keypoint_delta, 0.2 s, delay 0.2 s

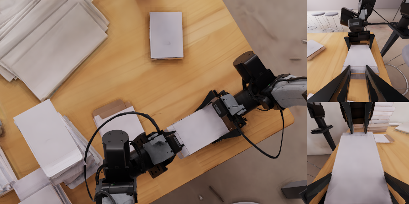R 138 1247 197, -81 32 -50, -52 2 85, 86. L 51 1186 151, 76 44 48, 52 3 -85, 35. Camera 1264, 0 98 20, 100 0 0

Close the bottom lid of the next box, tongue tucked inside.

R500500500498500504502499496 L490540493510477499515485492
